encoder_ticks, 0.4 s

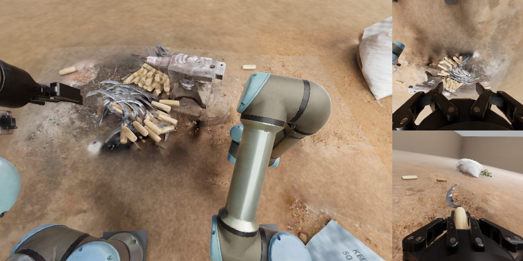R joints 74 -34 122 -230 -123 -165, 570 -431 152, 47 -71 -53, -77 -62 15, 32. L joints 73 -127 113 -104 -83 -15, 370 312 619, 48 0 -88, 0 100 0, 88. Camera 77 -4 957, 50 -4 -87, -4 -100 2
2886,1663,3439,-565,652,168,32,2875,601,3331,869,1109,1881,88

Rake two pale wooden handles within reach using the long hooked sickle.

2860,1717,3221,-438,711,100,0,2875,601,3331,869,1109,1881,88
